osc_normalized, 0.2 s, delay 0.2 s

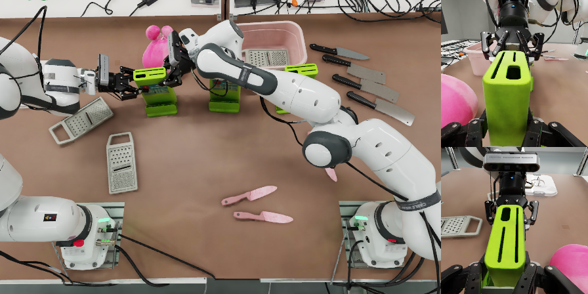R 530 260 170, -11 80 -59, 99 13 0, 50. L 522 330 133, 13 -93 -34, -99 -14 0, 49. Camera -45 29 1035, 32 1 -95, -1 -100 -1

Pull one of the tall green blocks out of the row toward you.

[0.000, 0.000, 0.000, 0.000, 0.000, 0.000, 0.79, 0.000, 0.000, 0.000, 0.000, 0.000, 0.000, 0.79]
